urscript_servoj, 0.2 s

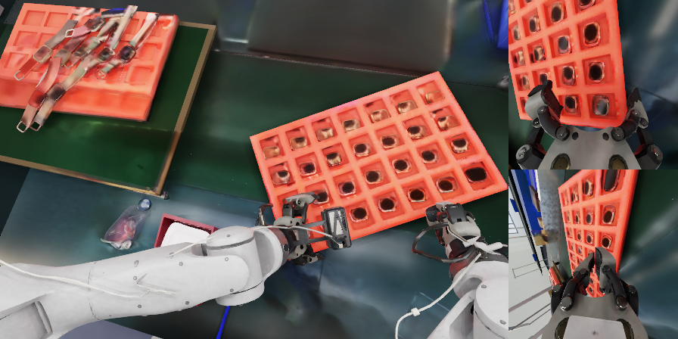R joints -74 -86 116 -97 -46 33 59, 502 -376 100, 73 9 -68, -61 -38 -70, 0. L joints 43 -91 -14 -67 69 1 -42, 424 -162 28, 45 -47 -76, -88 -38 -28, 120. Camera 338 -135 710, 25 18 -95, 24 -96 -12
servoj([-1.2953, -1.4937, 2.0220, -1.6918, -0.7952, 0.5761, 1.0240]) # right
rq_move(255) # right
servoj([0.7423, -1.5903, -0.2517, -1.1692, 1.2104, 0.0196, -0.7392]) # left
rq_move(1) # left

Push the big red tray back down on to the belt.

servoj([0.7171, -1.5221, -0.2708, -1.1781, 1.1800, -0.0665, -0.6966]) # left
rq_move(0) # left
